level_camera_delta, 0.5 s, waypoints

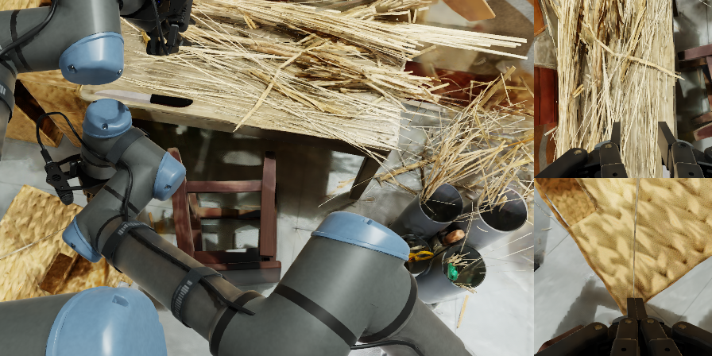R -376 964 313, -36 90 -24, -55 0 84, 1. L -146 681 558, 33 89 31, -18 38 -91, 34. Camera 1010, 0 93 37, 100 0 0

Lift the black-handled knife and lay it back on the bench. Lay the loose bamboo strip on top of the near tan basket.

R501503500500500500525 L500500500500500500501
